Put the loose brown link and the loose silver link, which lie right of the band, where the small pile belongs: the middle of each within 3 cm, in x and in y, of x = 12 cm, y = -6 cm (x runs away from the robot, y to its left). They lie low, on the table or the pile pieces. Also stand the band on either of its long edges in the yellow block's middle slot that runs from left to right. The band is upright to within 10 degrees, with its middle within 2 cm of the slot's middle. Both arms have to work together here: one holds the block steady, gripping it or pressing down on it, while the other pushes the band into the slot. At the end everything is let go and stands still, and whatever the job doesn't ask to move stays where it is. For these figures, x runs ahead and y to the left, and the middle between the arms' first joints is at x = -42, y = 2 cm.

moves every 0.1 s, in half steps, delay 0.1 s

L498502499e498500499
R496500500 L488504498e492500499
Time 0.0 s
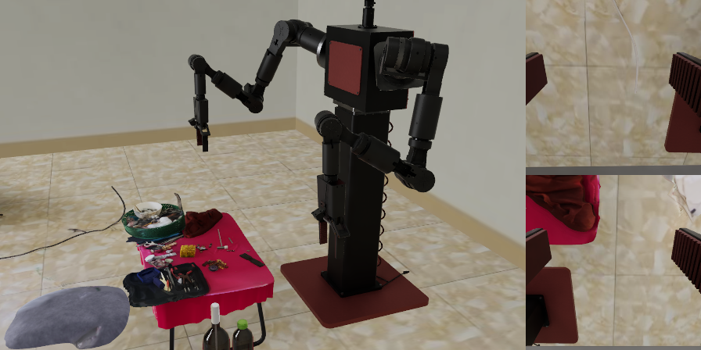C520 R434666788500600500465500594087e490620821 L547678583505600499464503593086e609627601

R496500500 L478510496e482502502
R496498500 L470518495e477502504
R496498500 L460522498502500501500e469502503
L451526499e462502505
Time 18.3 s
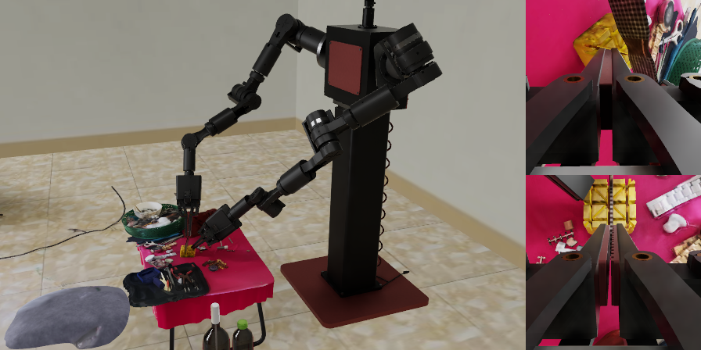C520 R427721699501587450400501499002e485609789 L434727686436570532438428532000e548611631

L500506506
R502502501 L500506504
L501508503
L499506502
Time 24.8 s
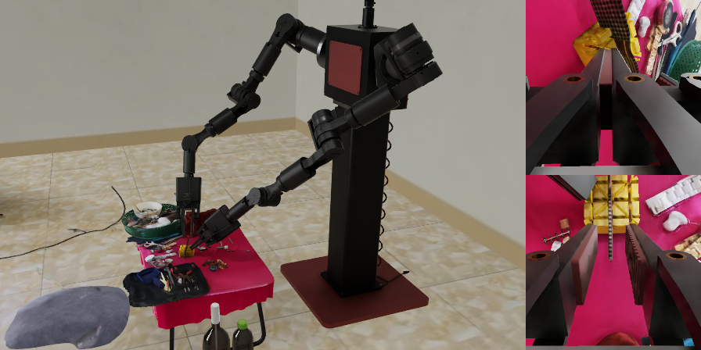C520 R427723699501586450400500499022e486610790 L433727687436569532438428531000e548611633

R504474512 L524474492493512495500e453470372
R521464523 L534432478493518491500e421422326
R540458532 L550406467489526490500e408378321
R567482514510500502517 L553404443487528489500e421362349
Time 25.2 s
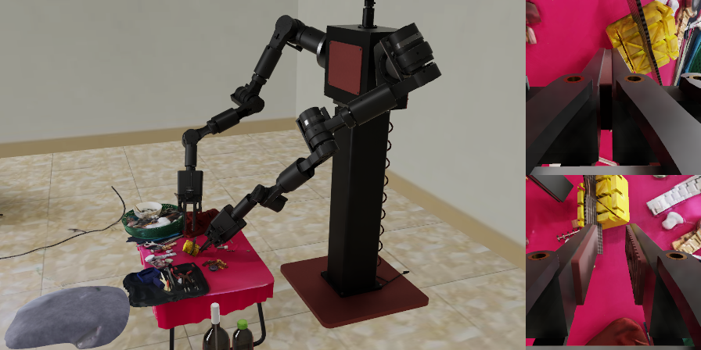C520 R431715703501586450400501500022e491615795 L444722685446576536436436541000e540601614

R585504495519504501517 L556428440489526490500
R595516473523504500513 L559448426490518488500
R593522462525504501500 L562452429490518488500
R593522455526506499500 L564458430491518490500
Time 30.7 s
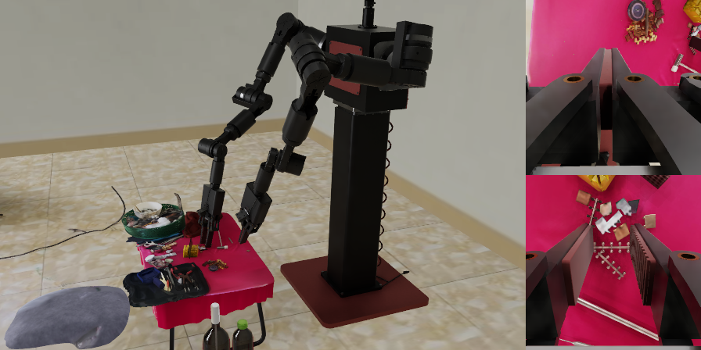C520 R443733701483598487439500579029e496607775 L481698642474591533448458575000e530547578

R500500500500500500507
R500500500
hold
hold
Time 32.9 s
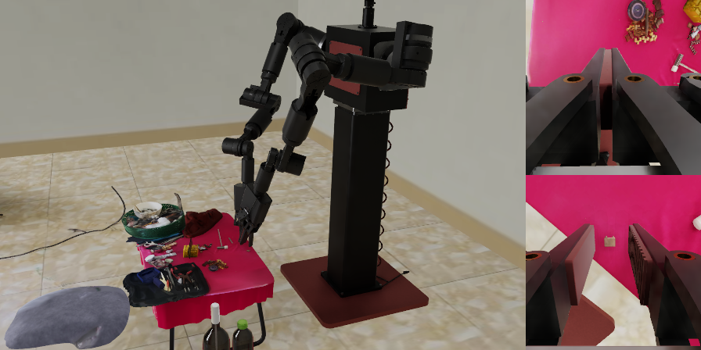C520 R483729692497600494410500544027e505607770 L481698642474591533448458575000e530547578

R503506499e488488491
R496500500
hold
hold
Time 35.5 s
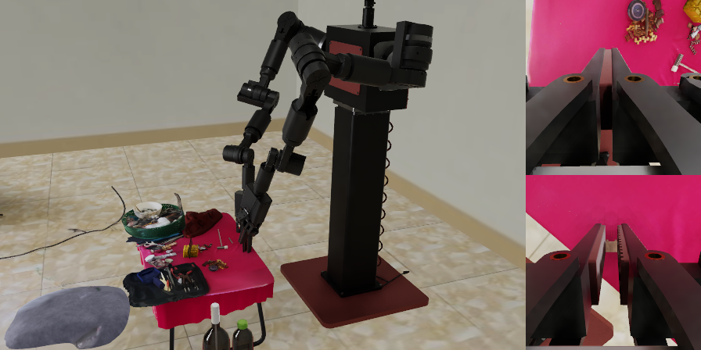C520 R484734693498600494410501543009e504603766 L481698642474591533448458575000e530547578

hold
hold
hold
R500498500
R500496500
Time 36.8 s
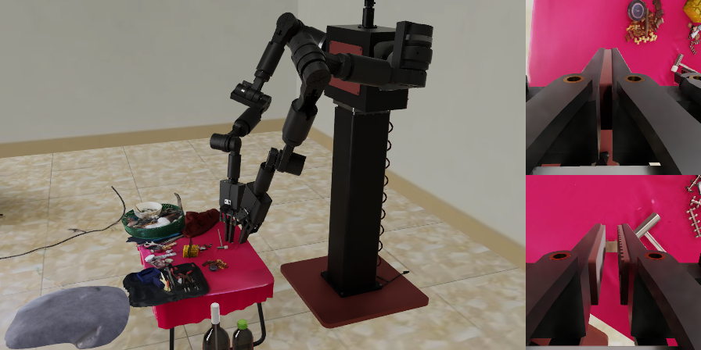C520 R460725696490599487419499559010e495608779 L481698642474591533448458575000e530547578

R389512517490524509500
R405522516491522507500
R443530511494512504500
R477534504
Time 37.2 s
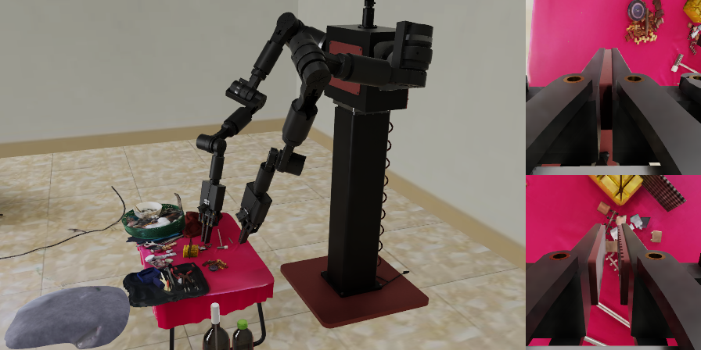C520 R440729699482597483429499570010e490606780 L481698642474591533448458575000e530547578

R495526502
R501516503
R501506498500502500514
R499502497500502500506
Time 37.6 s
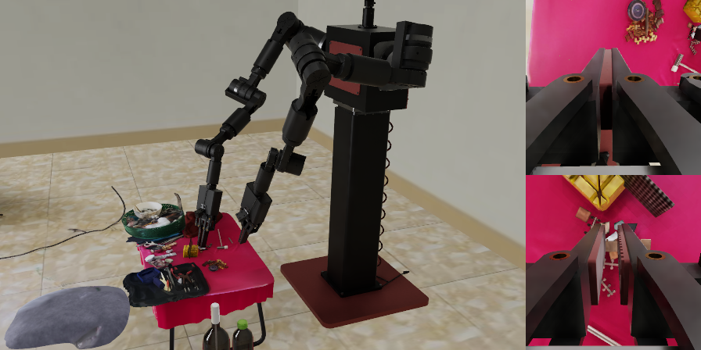C520 R440733699482597483429499571012e490604777 L481698642474591533448458575000e530547578

R500500500
hold
hold
hold
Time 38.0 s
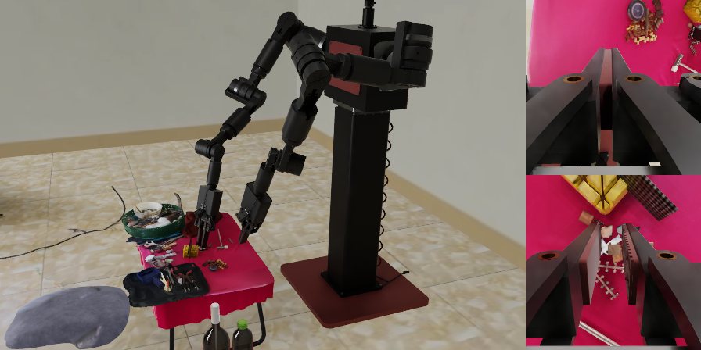C520 R439732699482597482429500571016e490604777 L481698642474591533448458575000e530547578

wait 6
R498482499
R500466500
R500442513
R501424526
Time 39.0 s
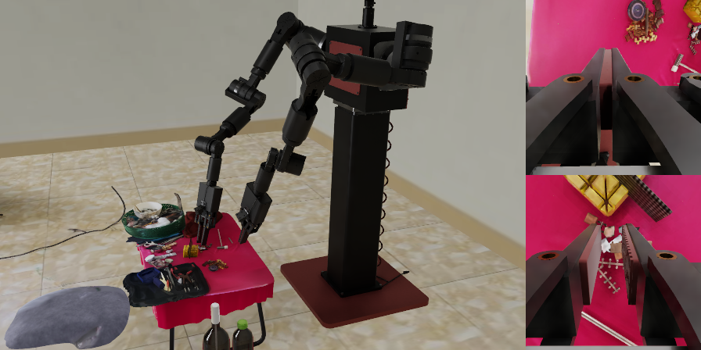C520 R440725699482597482430500571016e489607784 L481698642474591533448458575000e530547578

R501428556
R503438580
R506444594
R505448602
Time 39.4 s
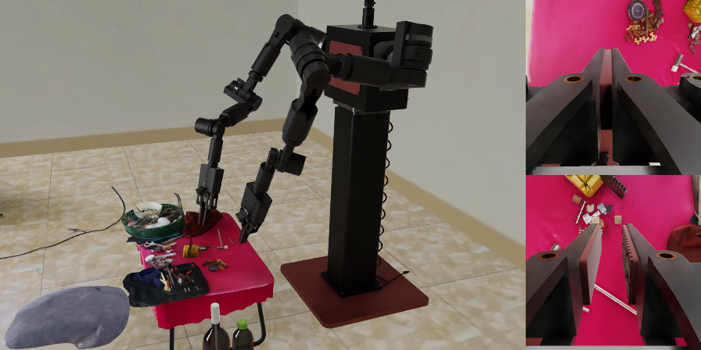C520 R441711713482597482429500571016e486613804 L481698642474591533448458575000e530547578

R505450602
R505450598e499508600
R504464570e504504570
R502478546
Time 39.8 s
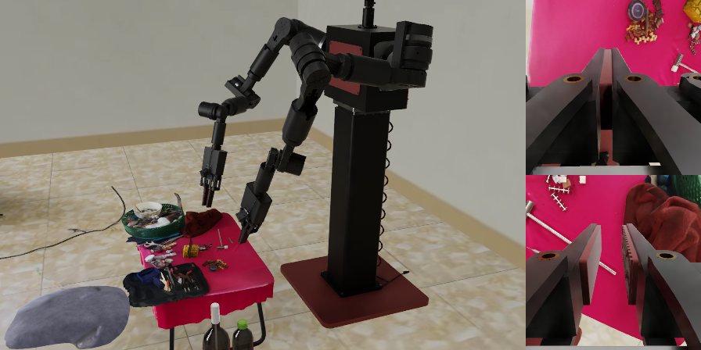C520 R443701733482597482429500570016e484615823 L481698642474591533448458575000e530547578

R500490523
R500498504
hold
hold
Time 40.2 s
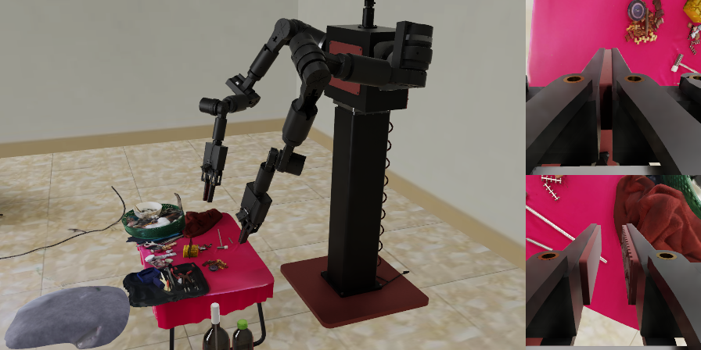C520 R443700734482597482429500570016e484614827 L481698642474591533448458575000e530547578

hold
R494506483496488500504
R486512467492476504500
R476526438485458505500
R468536414481440506500
R463538403478438507500
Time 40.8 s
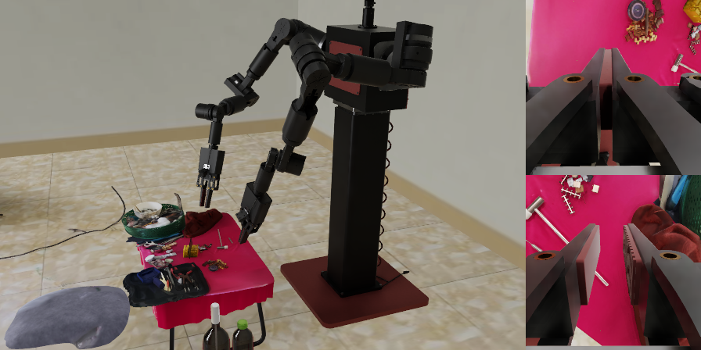C520 R439705722487594468410502542018e481613824 L481698642474591533448458575000e530547578

R460538400476438506500
R464548412481448506500
R471552417484456503500
R484548445490476498500
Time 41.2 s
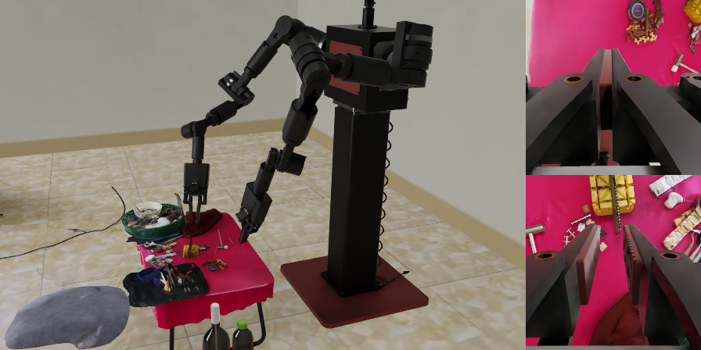C520 R431716704500588452400499497019e478609811 L481698642474591533448458575000e530547578

R496538464495498496500
R502522484
R502506494
hold
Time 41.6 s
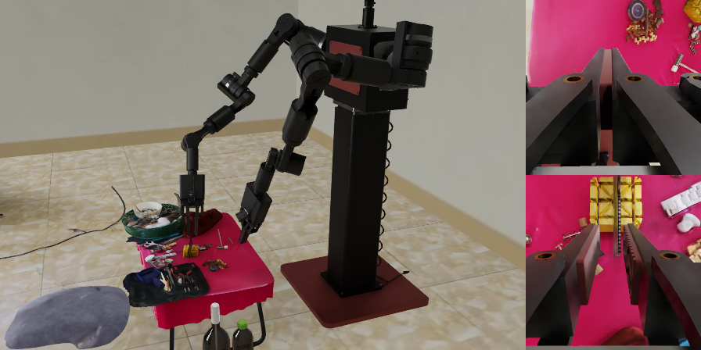C520 R431720699502587450400500496019e479607799 L481698642474591533448458575000e530547578

hold
hold
R496502499
R494508498
R499516497
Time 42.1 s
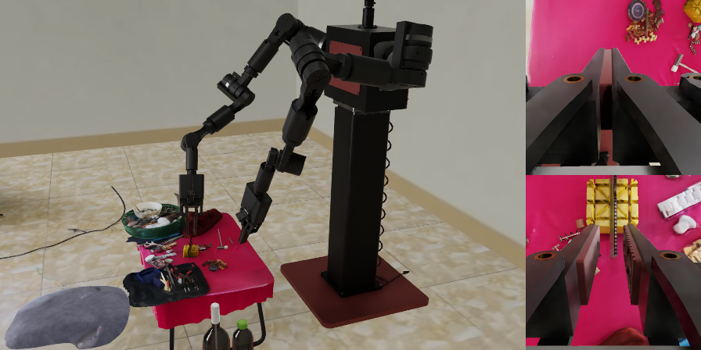C520 R430721700502587450400500496019e479606797 L481698642474591533448458575000e530547578

R501520498
R500520500
R501518498
R503512499
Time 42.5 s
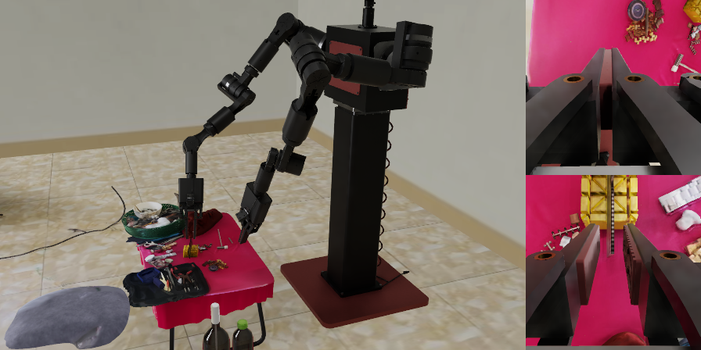C520 R430725700502587450400500496019e479605793 L481698642474591533448458575000e530547578

R503506499
R501502498498500499495
R500500500498500499495
R500500500500500500495
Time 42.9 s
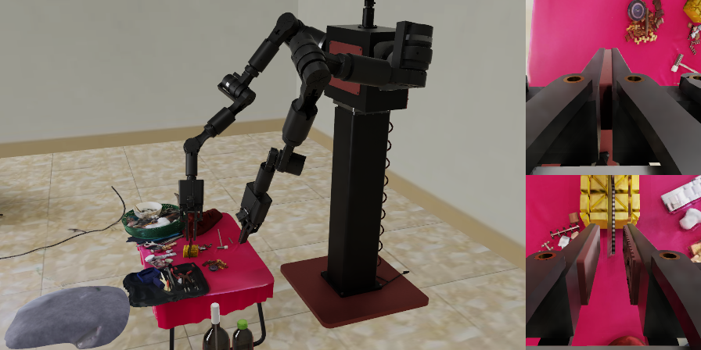C520 R430726699502586449400500496014e479605791 L481698642474591533448458575000e530547578

R500502500500500500495
R500502500500500500495
R500500500500500500495
R500500500500500500495
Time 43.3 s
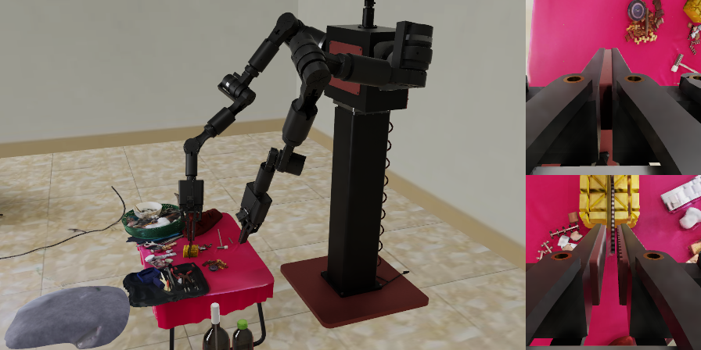C520 R430726699502586449400500496007e479605791 L481698642474591533448458575000e530547578

R500500500500500500495
hold
hold
hold
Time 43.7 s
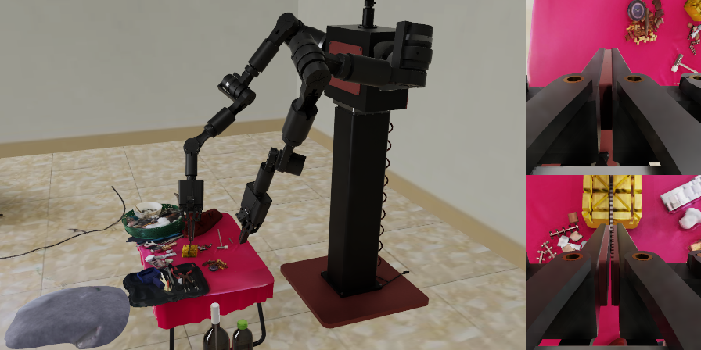C520 R430726699502586449400500496002e479604791 L481698642474591533448458575000e530547578

R500500500500500500508
R502500501501500498518
R502500501501500498518
R500500500500500500514
hold
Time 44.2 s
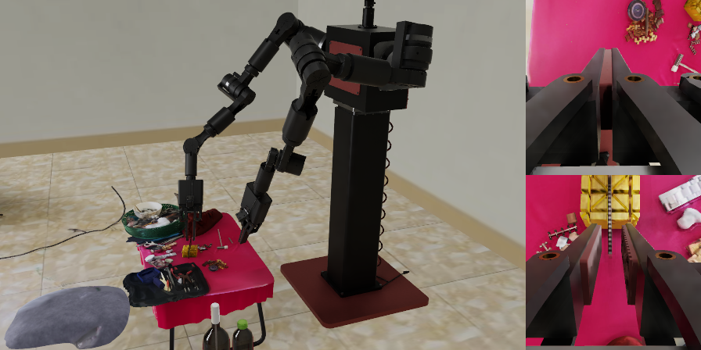C520 R429726699502586450400500497018e479604790 L481698642474591533448458575000e530547578

hold
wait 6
R499488502
R500476506
R500470511
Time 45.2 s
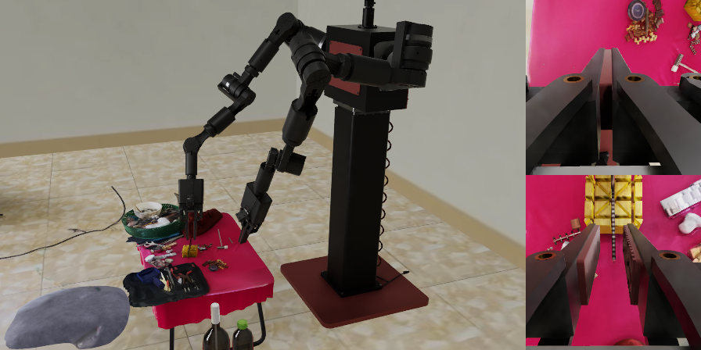C520 R430723699502586449400501497018e479606795 L481698642474591533448458575000e530547578

R500468513
R502448529
R506432547
R513432569
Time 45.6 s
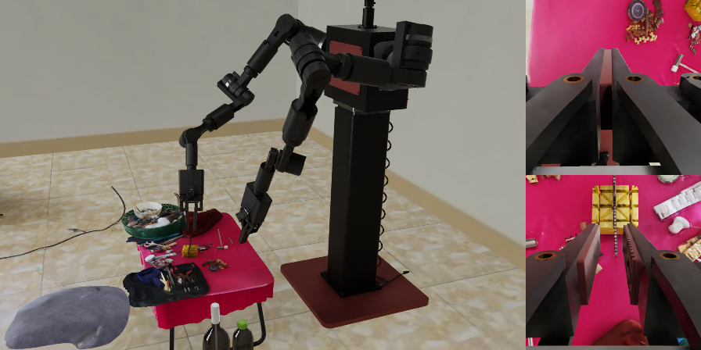C520 R431710705502586449400501497018e477608813 L481698642474591533448458575000e530547578

R517434581
R520442584
R519444582
R514460561
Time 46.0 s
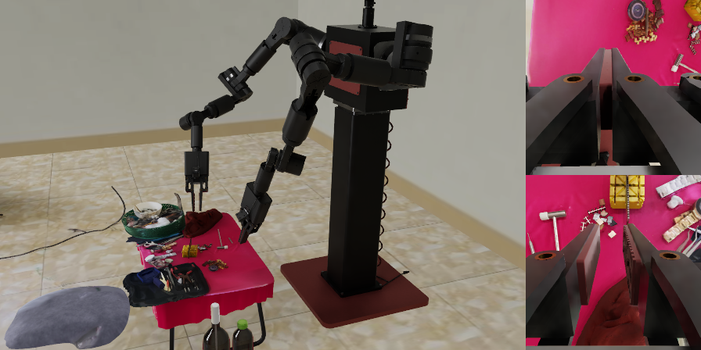C520 R436699720503586449400501496018e476608831 L481698642474591533448458575000e530547578

R508476541e509498546
R503488520e508504520
R500496506
hold
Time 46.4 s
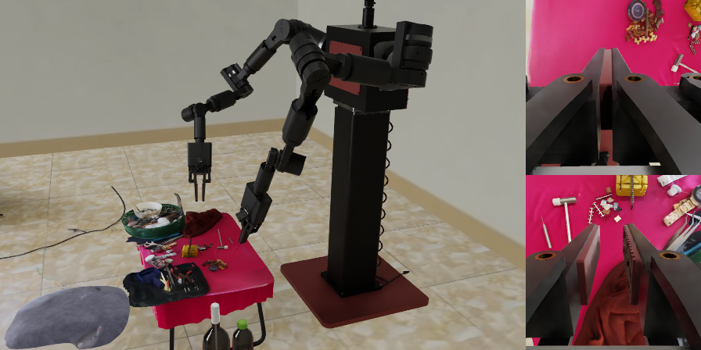C520 R437696725502586449400500496018e476607839 L481698642474591533448458575000e530547578

hold
hold
hold
hold
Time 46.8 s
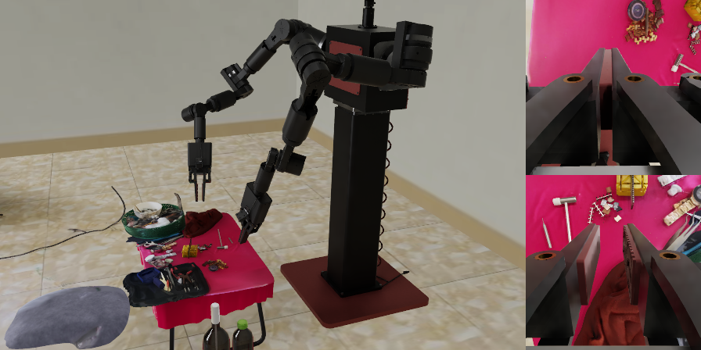C520 R437696725502586449400500496018e476607839 L481698642474591533448458575000e530547578

hold
hold
hold
hold
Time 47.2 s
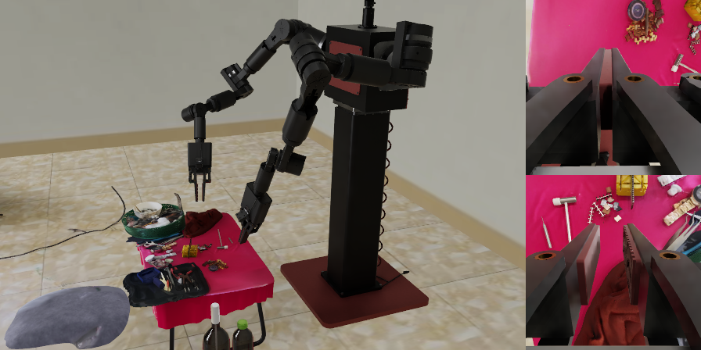C520 R437696725502586449400500496018e476607839 L481698642474591533448458575000e530547578

hold
hold
hold
hold
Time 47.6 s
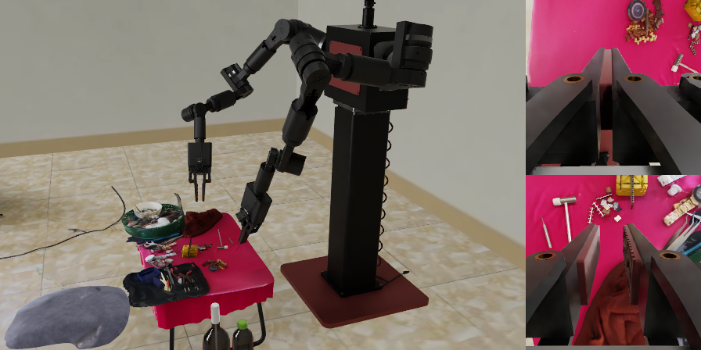C520 R437696725502586449400500496018e476607839 L481698642474591533448458575000e530547578

done
